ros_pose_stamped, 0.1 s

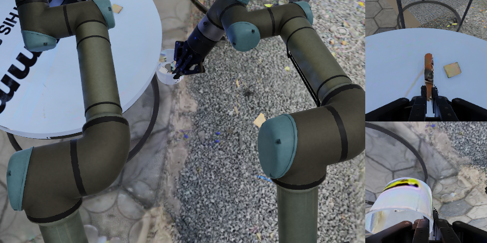R 641 68 441, -27 59 -76, -93 -37 4, 7. L 861 287 548, 34 -43 -84, -81 -59 -2, 10. Camera 2 173 1655, 37 -7 -93, -19 -98 0
right_pose: {position: {x: 0.6407, y: 0.0677, z: 0.4406}, orientation: {x: -0.773, y: 0.531, z: 0.298, w: 0.178}}
right_gripper: {position: 0.0067}
left_pose: {position: {x: 0.8614, y: 0.2865, z: 0.5476}, orientation: {x: 0.853, y: -0.437, z: 0.259, w: 0.119}}
left_gripper: {position: 0.0097}

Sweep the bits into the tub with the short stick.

right_pose: {position: {x: 0.6407, y: 0.0677, z: 0.4407}, orientation: {x: -0.773, y: 0.531, z: 0.298, w: 0.178}}
right_gripper: {position: 0.0000}
left_pose: {position: {x: 0.8580, y: 0.2833, z: 0.5389}, orientation: {x: 0.853, y: -0.436, z: 0.261, w: 0.118}}
left_gripper: {position: 0.0000}
